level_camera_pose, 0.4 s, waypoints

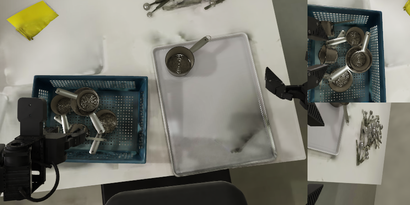R 314 716 253, -29 58 76, 93 -1 36, 108. L -256 727 63, -5 95 29, 100 6 -4, 51. Camera 862, -4 98 19, 100 4 0
R578679313471558576593499536108 L436682266495595529600506496051

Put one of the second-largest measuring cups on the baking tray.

L427682261492596527600507506052
